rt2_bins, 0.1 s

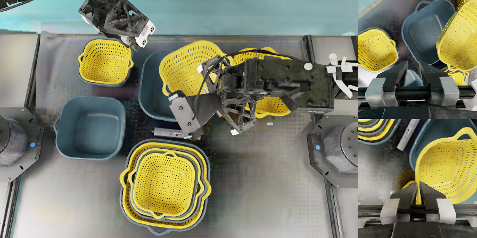R 78 -83 191, 19 9 -98, 84 49 21, 2. L 198 108 227, 3 -27 -96, -50 -84 21, 22. Camera -129 12 716, 29 -2 -96, 2 -100 3

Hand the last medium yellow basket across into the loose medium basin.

0 127 132 128 128 128 132 255 128 122 131 127 127 118 161
